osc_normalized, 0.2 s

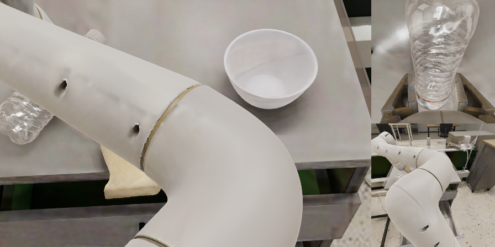R 687 187 31, 31 -14 -94, 43 90 0, 64. Camera 160 2 649, 59 1 -81, 1 -100 0

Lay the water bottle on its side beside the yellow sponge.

[0.000, -0.001, -0.005, -0.012, 0.000, -0.001, 0.72]
